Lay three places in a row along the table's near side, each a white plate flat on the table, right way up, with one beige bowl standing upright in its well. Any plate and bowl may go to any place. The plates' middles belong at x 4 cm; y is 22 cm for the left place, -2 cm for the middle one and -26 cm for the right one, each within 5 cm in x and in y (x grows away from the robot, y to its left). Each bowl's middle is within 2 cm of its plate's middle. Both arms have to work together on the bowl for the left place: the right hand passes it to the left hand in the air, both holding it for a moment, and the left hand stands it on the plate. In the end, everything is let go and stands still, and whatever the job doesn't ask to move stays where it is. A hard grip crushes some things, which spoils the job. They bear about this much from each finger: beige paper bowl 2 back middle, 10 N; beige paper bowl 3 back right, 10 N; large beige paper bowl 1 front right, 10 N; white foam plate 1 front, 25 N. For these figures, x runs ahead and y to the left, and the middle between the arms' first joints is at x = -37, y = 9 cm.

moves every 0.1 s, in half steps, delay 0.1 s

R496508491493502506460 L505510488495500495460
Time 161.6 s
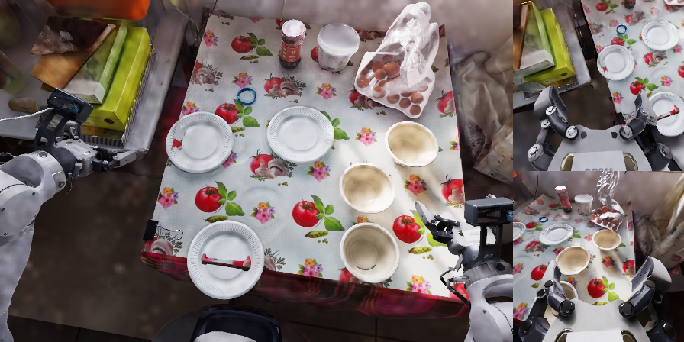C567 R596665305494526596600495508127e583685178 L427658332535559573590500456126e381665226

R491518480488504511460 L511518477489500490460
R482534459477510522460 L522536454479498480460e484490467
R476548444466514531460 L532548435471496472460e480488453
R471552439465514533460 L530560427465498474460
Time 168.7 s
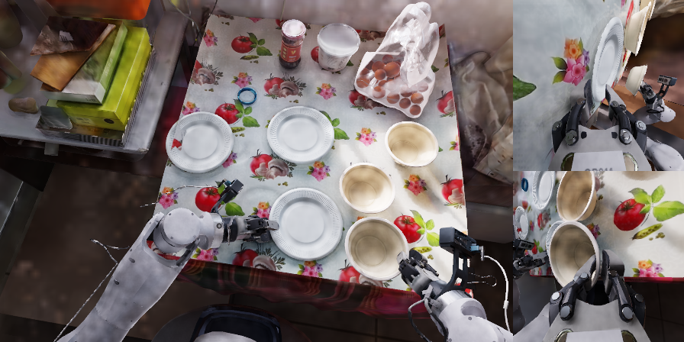C567 R579693279486571569586543473007e591674163 L511707299585549518548413510022e414684222

R469498516500498500500 L448468496
R434496534500492500500 L429468523502494501500
R409496549500492500500 L414472545500488502500
R390498557502490500500 L399478566500484502500
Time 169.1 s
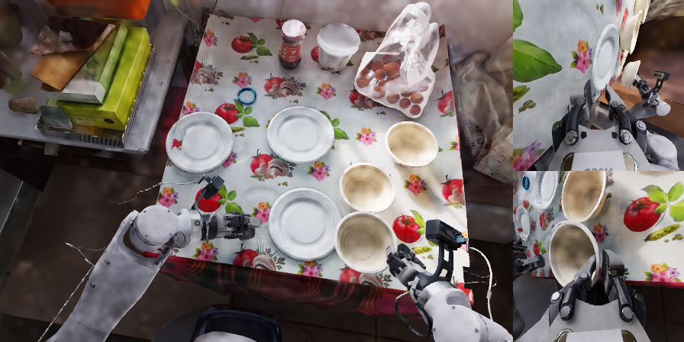C567 R571693284486572568586543473007e594674170 L499701301585549520548413511022e407682221

R385502559502488501500 L394482573500484500500
R398510554500488502500 L389486578500482500500
R408518547500490500500 L388488581502482501500
R434520532500494500500e461538551 L388490583502482501500
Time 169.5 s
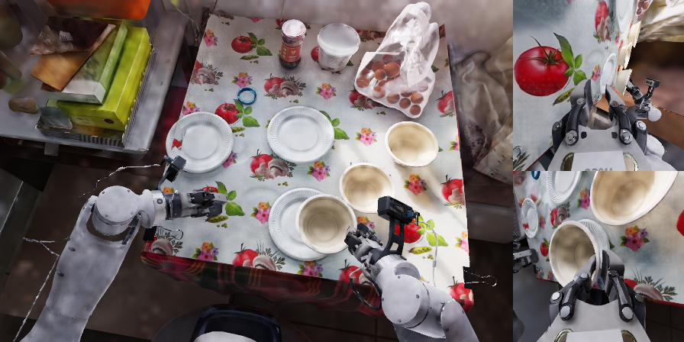C567 R551695295482572567588543478007e597677187 L478698315582549529546413516022e401679223

R456518521e457536525 L386492583500482500500
R476510510 L388498583500482500500
R490502502 L388504583500482502500
R496498501 L395512577500484500500
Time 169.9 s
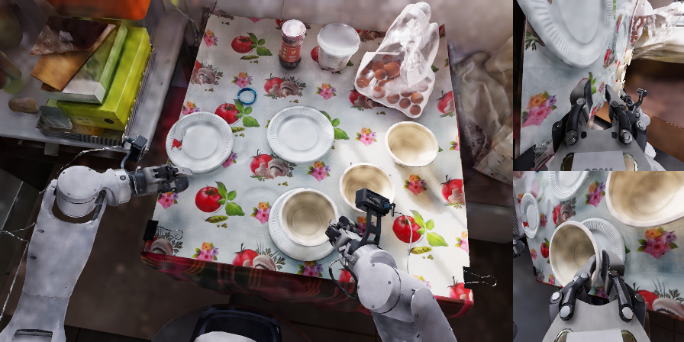C567 R544698299481572567588543479007e591683193 L456697331578549539544413521022e397676229

R496498501e476516495 L400516571500486500500
R496498501e470520495 L428518550498488500500
R496498499 L453514534500492500500
L479508515
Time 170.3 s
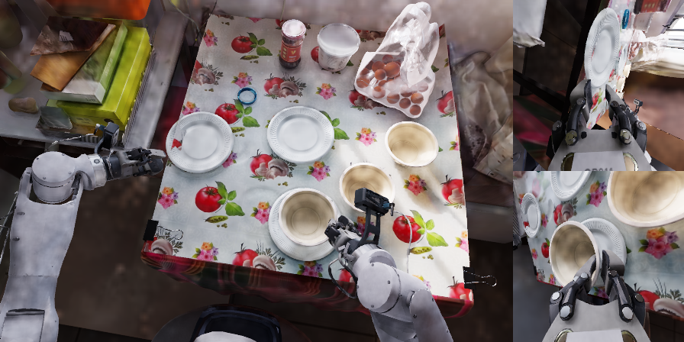C567 R543697299480572567588543480007e589684193 L439701343574549546542413525022e395673236

L491502504
hold
hold
hold
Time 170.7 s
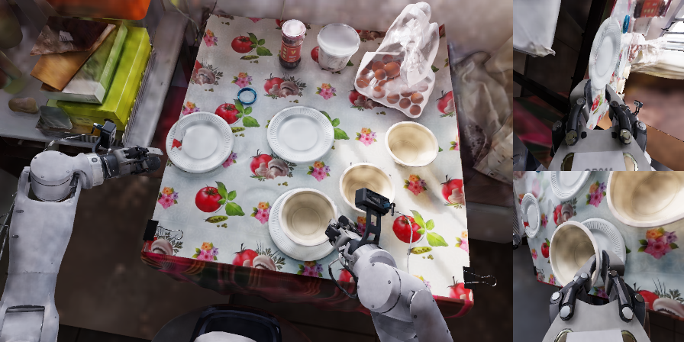C567 R544697299480572567588543480007e588684193 L438701344574549546542413525022e395673237

hold
hold
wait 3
R502512500 L503512505
R504522501 L506526509
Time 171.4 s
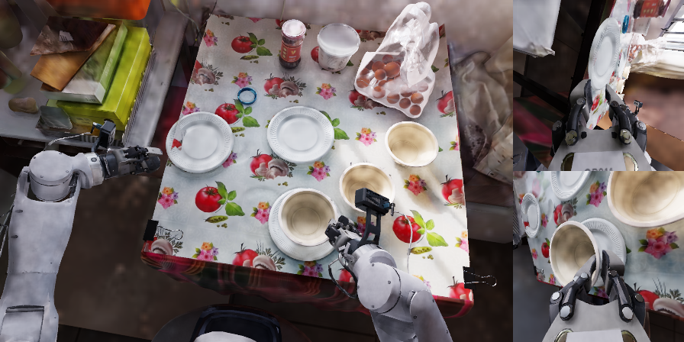C567 R543697299480572567588543480007e587685193 L437701344574549547542413525022e395673237

R506532501 L513534511
R506532501e470516476 L517536510
R500500500 L500500500
R500500500500500500500 L500500500500500500500
